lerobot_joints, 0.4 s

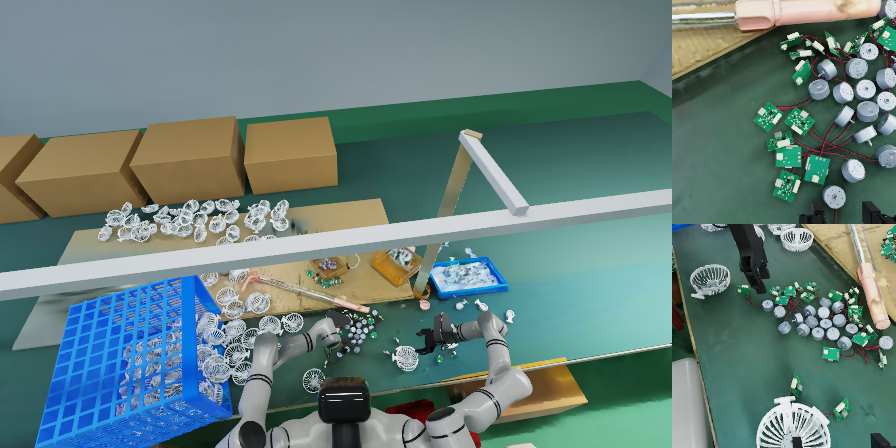R joints 25 76 -103 -43 -77 -79 79, 353 -316 147, 16 56 -82, 96 -28 0, 61. L joints -71 -110 145 60 -60 -64 -45, 366 12 74, 18 -8 -98, -42 -91 0, 38. Camera -86 5 1393, 66 -1 -75, -4 -100 -3
{"right_j1.pos": 25.5, "right_j2.pos": 76.1, "right_j3.pos": -102.8, "right_j4.pos": -43.0, "right_j5.pos": -76.8, "right_j6.pos": -79.2, "right_j7.pos": 79.4, "right_grip.pos": 99, "left_j1.pos": -71.1, "left_j2.pos": -110.2, "left_j3.pos": 144.9, "left_j4.pos": 60.2, "left_j5.pos": -59.6, "left_j6.pos": -64.4, "left_j7.pos": -44.6, "left_grip.pos": 61}

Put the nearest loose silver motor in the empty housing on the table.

{"right_j1.pos": 25.5, "right_j2.pos": 76.1, "right_j3.pos": -102.8, "right_j4.pos": -43.0, "right_j5.pos": -76.8, "right_j6.pos": -79.2, "right_j7.pos": 79.4, "right_grip.pos": 100, "left_j1.pos": -70.4, "left_j2.pos": -118.0, "left_j3.pos": 146.1, "left_j4.pos": 45.9, "left_j5.pos": -59.6, "left_j6.pos": -57.2, "left_j7.pos": -38.3, "left_grip.pos": 62}
